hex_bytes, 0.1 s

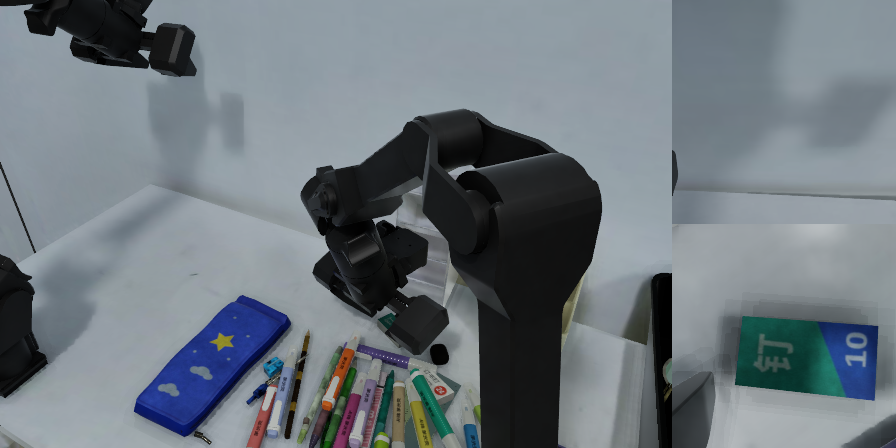R 70 509 518, 29 93 23, 65 -2 -76, 62. L -249 247 777, 36 63 69, 89 -2 -45, 86. Camera 536, 0 56 83, 100 0 0

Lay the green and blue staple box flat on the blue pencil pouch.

800803823800800800453800800800800800800000
